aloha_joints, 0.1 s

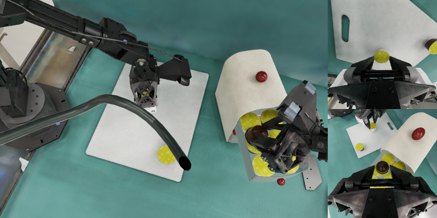R joints -3 -20 47 -30 27 44, 69 -127 166, 27 58 -77, 91 -42 0, 51. L joints 25 7 34 0 50 -1, 137 182 49, 0 2 -100, -90 -43 -1, 50. Camera -212 18 737, 43 13 -89, 29 -96 0
[0.431, 0.120, 0.590, 0.009, 0.872, -0.012, 0.76, -0.059, -0.342, 0.826, -0.518, 0.478, 0.768, 0.78]

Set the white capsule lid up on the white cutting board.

[0.432, 0.136, 0.591, 0.008, 0.865, -0.008, 0.60, -0.057, -0.341, 0.833, -0.527, 0.475, 0.780, 0.79]
